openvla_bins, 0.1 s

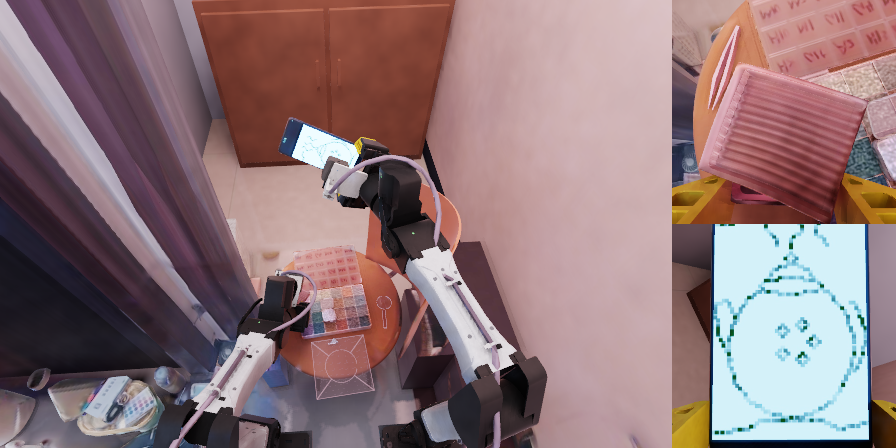R 32 -124 711, -41 -62 67, 37 -78 -50, 75. L -113 212 877, 7 2 100, 99 12 -7, 48. Camera 894, -2 -65 -76

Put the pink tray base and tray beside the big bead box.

128 128 128 128 128 128 91 119 134 127 128 127 128 121
